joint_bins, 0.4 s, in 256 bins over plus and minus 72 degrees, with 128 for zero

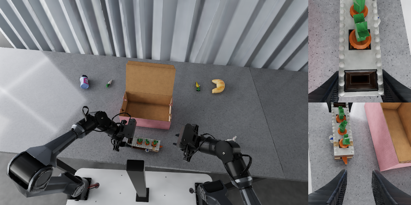R joints 15 48 -44 33 60 -74, 168 -140 163, 37 61 -70, 93 -28 25, 31. L joints -28 84 -51 -36 56 88, 196 73 60, -1 -50 -86, -99 13 -6, 46. Camera -100 -31 834, 56 -1 -83, 3 -100 3

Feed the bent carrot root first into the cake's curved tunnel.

128 127 128 128 127 128 80 127 128 128 128 127 127 0
